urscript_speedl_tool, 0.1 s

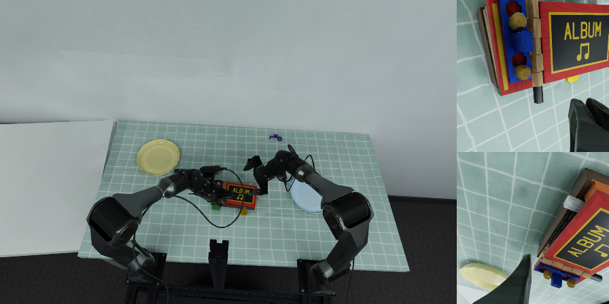R 106 913 438, -45 89 8, 18 18 -97, 88. L 6 911 363, 49 87 4, 85 -46 -24, 7. Camera 1025, 2 85 53, 100 -3 0

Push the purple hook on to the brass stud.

speedl(in_tool([0.075, -0.118, -0.019, 0.15, 0.29, -0.65]), a=5) # right
rq_move(45) # right
speedl(in_tool([0.037, -0.006, -0.013, 0.08, -0.06, 0.70]), a=5) # left
rq_move(228) # left
